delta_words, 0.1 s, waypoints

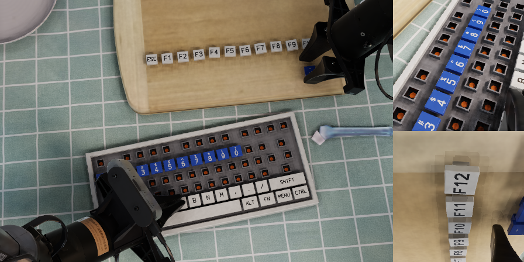R 144 831 382, -49 87 -8, 11 -3 -99, 29. L -52 841 187, 68 58 46, 56 0 -83, 0. Camera 872, -2 94 33, 100 3 0

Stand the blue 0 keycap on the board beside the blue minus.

R left 50 up 20 near 50 tipaway 0 open 15 L left 4 down 6 near 4 tipnear 1 tipleft 2
